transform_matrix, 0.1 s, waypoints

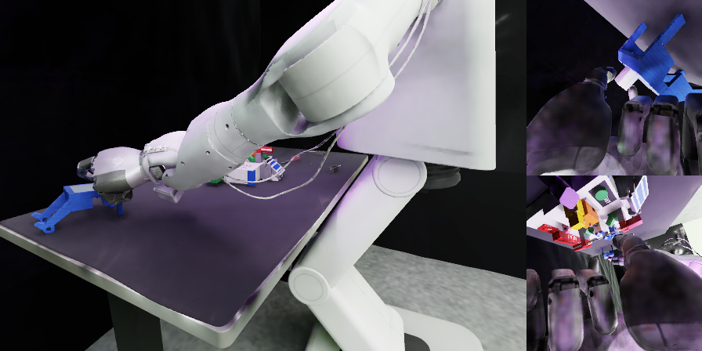R 443 -114 176, 2 57 -82, -90 -35 -26, 36, tips -41 -72 200, -38 -116 199, -18 -75 99, 1 -78 90, 19 -87 80. L 554 443 85, 83 -24 -50, 31 95 7, 34, tips -45 75 198, -43 117 198, -17 75 101, 3 76 93, 21 82 84. Camera -30 775 243, 47 -85 -26, -88 -48 0
right matrix: 0.434 -0.901 0.020 0.443 -0.746 -0.346 0.569 -0.114 -0.506 -0.262 -0.822 0.176; gripper: 0.036; thumb: -0.041 -0.072 0.200; index: -0.038 -0.116 0.199; middle: -0.018 -0.075 0.099; ring: 0.001 -0.078 0.090; little: 0.019 -0.087 0.080
left matrix: -0.461 0.308 0.832 0.554 0.209 0.949 -0.236 0.443 -0.863 0.065 -0.502 0.085; gripper: 0.034; thumb: -0.045 0.075 0.198; index: -0.043 0.117 0.198; middle: -0.017 0.075 0.101; ring: 0.003 0.076 0.093; little: 0.021 0.082 0.084

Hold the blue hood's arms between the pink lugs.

right matrix: 0.436 -0.900 0.020 0.444 -0.745 -0.348 0.569 -0.114 -0.505 -0.263 -0.822 0.176; gripper: 0.038; thumb: -0.040 -0.073 0.200; index: -0.037 -0.114 0.198
left matrix: -0.458 0.314 0.832 0.556 0.213 0.947 -0.241 0.442 -0.863 0.067 -0.500 0.080; gripper: 0.036; thumb: -0.045 0.076 0.197; index: -0.043 0.116 0.198
